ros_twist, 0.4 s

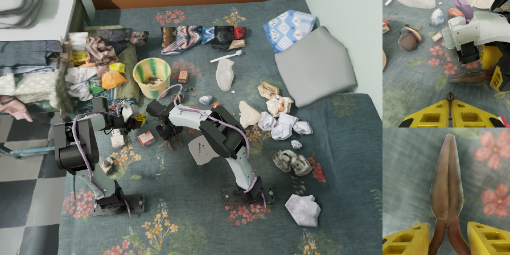R 293 49 25, 16 9 -98, 47 -88 0, 34. L 340 157 91, 28 -87 -41, -95 -32 2, 3. Camera -169 -22 981, 45 -3 -89, -7 -100 -1

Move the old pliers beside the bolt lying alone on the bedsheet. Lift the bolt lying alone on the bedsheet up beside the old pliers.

right_twist: {linear: {x: 0.000, y: 0.000, z: 0.001}, angular: {x: 0.01, y: 0.00, z: 0.00}}
right_gripper: {position: 0.017}
left_twist: {linear: {x: 0.000, y: 0.000, z: 0.000}, angular: {x: 0.00, y: 0.00, z: 0.00}}
left_gripper: {position: 0.000}
